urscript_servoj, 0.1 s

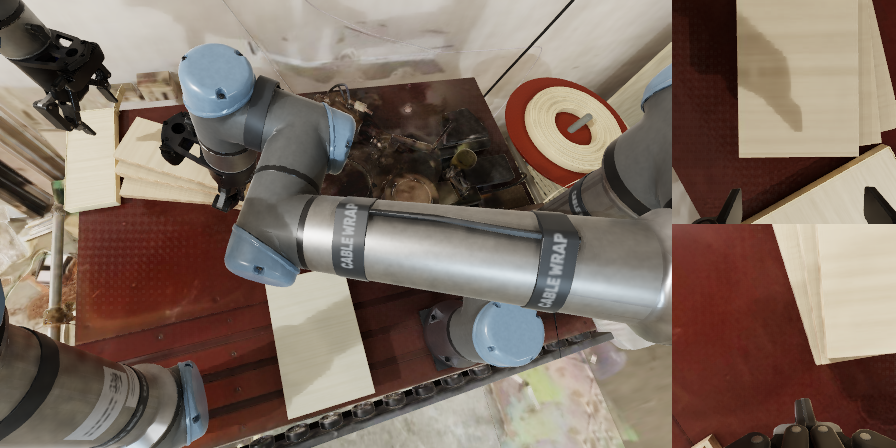R joints -27 -97 -105 -62 90 6, 365 59 180, 5 9 -99, 84 -54 -1, 0. L joints -81 -107 -92 -75 85 128, 595 302 172, -5 -11 -99, -87 49 0, 84. Camera 83 -1 748, 30 -19 -93, -24 -96 12
servoj([-0.4675, -1.7003, -1.8364, -1.0758, 1.5720, 0.0992]) # right
rq_move(254) # right
servoj([-1.4076, -1.8725, -1.5988, -1.3130, 1.4772, 2.2386]) # left
rq_move(11) # left

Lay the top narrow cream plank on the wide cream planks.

servoj([-0.6061, -1.7582, -1.7727, -1.0626, 1.5820, -0.0919]) # right
rq_move(12) # left
